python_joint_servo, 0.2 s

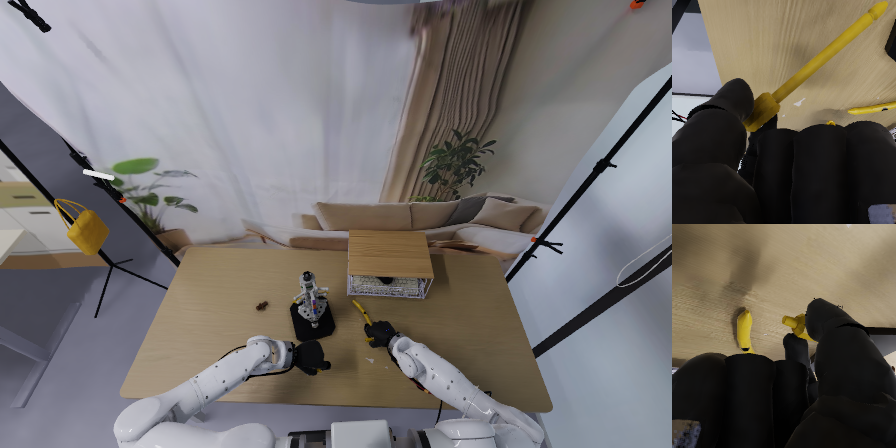R joints -80 -41 44 -104 -38 11 9, 416 -112 63, -5 62 -78, -100 -3 4, 13, tips 6 -133 204, 13 -148 193, -20 -127 106, -7 -125 94, 13 -116 90. L joints 46 -21 -14 -117 44 -30 -2, 281 85 147, -40 -23 -89, 53 -85 -2, 12, tips -9 142 203, 6 156 194, -19 130 105, -5 128 94, 12 123 87. Camera -52 61 1270, 67 -4 -74, -5 -100 1
right.servo_j([-1.393, -0.718, 0.764, -1.821, -0.655, 0.188, 0.150])
right.gripper.move(0.013)
right.move_thumb(0.006, -0.133, 0.204)
right.move_index(0.013, -0.148, 0.193)
right.move_middle(-0.020, -0.127, 0.106)
right.move_ring(-0.007, -0.125, 0.094)
right.move_little(0.013, -0.116, 0.090)
left.servo_j([0.807, -0.370, -0.238, -2.043, 0.770, -0.520, -0.033])
left.gripper.move(0.012)
left.move_thumb(-0.009, 0.142, 0.203)
left.move_index(0.006, 0.156, 0.194)
left.move_middle(-0.019, 0.130, 0.105)
left.move_ring(-0.005, 0.128, 0.094)
left.move_little(0.012, 0.123, 0.087)

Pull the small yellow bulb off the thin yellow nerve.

right.servo_j([-1.389, -0.729, 0.743, -1.821, -0.706, 0.228, 0.156])
right.gripper.move(0.000)
left.servo_j([0.821, -0.373, -0.230, -2.018, 0.859, -0.547, 0.044])
left.gripper.move(0.003)
left.move_index(0.006, 0.156, 0.195)
